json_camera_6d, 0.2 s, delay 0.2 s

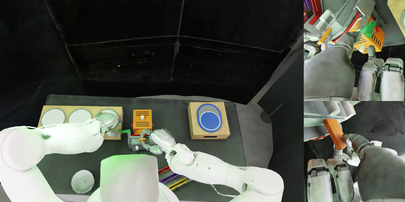R -49 182 1033, -78 13 61, 2 98 -19, 9, tips -42 -86 194, -42 -102 193, -26 -78 97, -6 -80 91, 13 -87 80. L -159 135 1061, 24 46 86, -3 -88 48, 29, tips -45 78 195, -45 114 195, -25 78 97, -4 81 92, 15 85 82. Camera 1220, 2 -48 -88
{"right": {"position": [-0.049, 0.182, 1.033], "rotation": [0.628, 0.137, 0.766, 0.016, 0.982, -0.189], "gripper": 0.009, "thumb": [-0.042, -0.086, 0.194], "index": [-0.042, -0.102, 0.193], "middle": [-0.026, -0.078, 0.097], "ring": [-0.006, -0.080, 0.091], "little": [0.013, -0.087, 0.080]}, "left": {"position": [-0.159, 0.135, 1.061], "rotation": [-0.970, 0.142, 0.196, -0.032, -0.878, 0.477], "gripper": 0.029, "thumb": [-0.045, 0.078, 0.195], "index": [-0.045, 0.114, 0.195], "middle": [-0.025, 0.078, 0.097], "ring": [-0.004, 0.081, 0.092], "little": [0.015, 0.085, 0.082]}}

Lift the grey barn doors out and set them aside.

{"right": {"position": [-0.048, 0.168, 1.009], "rotation": [0.626, 0.137, 0.768, 0.011, 0.983, -0.184], "gripper": 0.000, "thumb": [-0.042, -0.086, 0.194], "index": [-0.042, -0.102, 0.193], "middle": [-0.026, -0.078, 0.097], "ring": [-0.006, -0.080, 0.091], "little": [0.013, -0.087, 0.080]}, "left": {"position": [-0.159, 0.134, 1.061], "rotation": [-0.970, 0.141, 0.197, -0.031, -0.878, 0.478], "gripper": 0.032, "thumb": [-0.045, 0.078, 0.195], "index": [-0.045, 0.114, 0.195], "middle": [-0.025, 0.078, 0.097], "ring": [-0.004, 0.081, 0.092], "little": [0.015, 0.085, 0.082]}}
